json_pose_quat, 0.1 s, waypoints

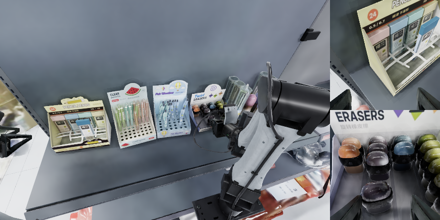R 312 -351 45, 93 -1 -38, -2 -100 -4, 49. L 335 377 156, 64 -55 -54, -65 -76 1, 66. Camera -83 -4 562, 70 -18 -69, -25 -97 0
{"right": {"position": [0.312, -0.351, 0.045], "rotation": [0.010, -0.829, 0.019, -0.559], "gripper": 0.049}, "left": {"position": [0.335, 0.377, 0.156], "rotation": [0.172, 0.823, -0.300, 0.451], "gripper": 0.066}}

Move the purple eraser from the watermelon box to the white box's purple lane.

{"right": {"position": [0.282, -0.346, 0.085], "rotation": [0.020, -0.878, -0.004, -0.478], "gripper": 0.050}, "left": {"rotation": [0.175, 0.824, -0.300, 0.448]}}
